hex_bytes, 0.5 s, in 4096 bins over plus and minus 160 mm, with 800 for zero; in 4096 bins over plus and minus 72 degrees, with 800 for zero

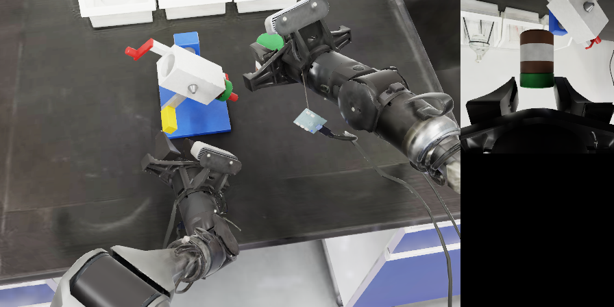R 61 554 535, -47 40 78, -86 0 -52, 40. L -94 737 480, -29 16 94, -73 -67 -11, 47. Camera 819, 0 85 53, 100 0 0

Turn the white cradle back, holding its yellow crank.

800800800800800800FFF7E77F09607F48057F1743
